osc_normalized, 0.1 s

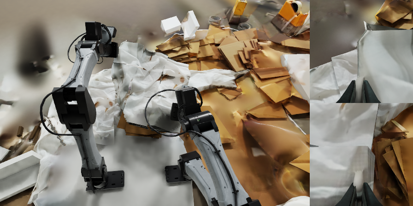R 210 -173 199, 67 -2 -74, -17 -98 -12, 9. L 547 100 257, 72 -32 -62, -34 -94 9, 9. Camera -185 -38 838, 56 -4 -82, -9 -100 -1

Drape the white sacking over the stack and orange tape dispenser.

[-0.045, 0.009, -0.050, 0.020, 0.045, 0.003, 1.00, -0.038, 0.009, -0.076, 0.005, 0.044, -0.010, 1.00]
